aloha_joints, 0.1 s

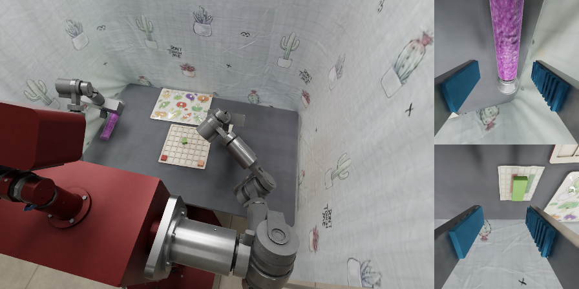R joints 148 -93 34 72 17 -88 54, 558 -186 117, 58 -1 -82, 0 100 -1, 49. L joints 39 91 84 74 20 -103 12, 504 383 81, 34 27 -90, -6 96 26, 60. Camera -36 -268 910, 49 11 -86, 22 -97 0
[0.681, 1.581, 1.463, 1.295, 0.341, -1.790, 0.207, 0.81, 2.587, -1.629, 0.590, 1.255, 0.297, -1.537, 0.937, 0.66]

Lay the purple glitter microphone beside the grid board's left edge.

[0.691, 1.577, 1.459, 1.292, 0.335, -1.772, 0.203, 0.79, 2.587, -1.629, 0.590, 1.255, 0.297, -1.537, 0.937, 0.66]
